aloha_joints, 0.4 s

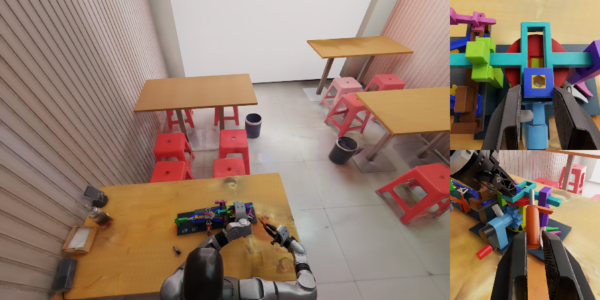R joints 6 -82 26 13 85 -38 52, 265 -258 134, 74 66 -14, 67 -75 0, 11. L joints -86 -22 -38 52 -84 24 81, 350 -133 116, 69 6 -72, 8 -100 -1, 23. Camera -74 -67 1085, 67 -2 -74, -6 -100 -3
[-1.503, -0.386, -0.667, 0.914, -1.470, 0.411, 1.410, 0.29, 0.105, -1.436, 0.460, 0.225, 1.490, -0.661, 0.906, 0.14]

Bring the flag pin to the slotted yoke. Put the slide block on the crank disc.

[-1.508, -0.390, -0.663, 0.922, -1.466, 0.408, 1.407, 0.52, 0.105, -1.436, 0.460, 0.225, 1.490, -0.661, 0.906, 0.00]
